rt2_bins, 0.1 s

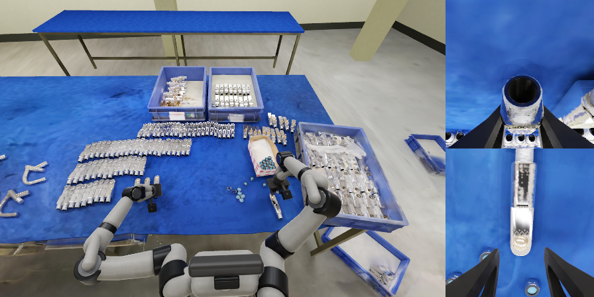R 379 -299 79, -23 -4 -97, -19 98 0, 43. L 444 367 23, 50 5 -87, -11 99 -1, 29. Camera -69 18 1013, 63 -3 -77, -4 -100 2

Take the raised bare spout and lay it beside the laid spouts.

0 128 128 122 126 131 127 129 129 128 129 128 128 128 131
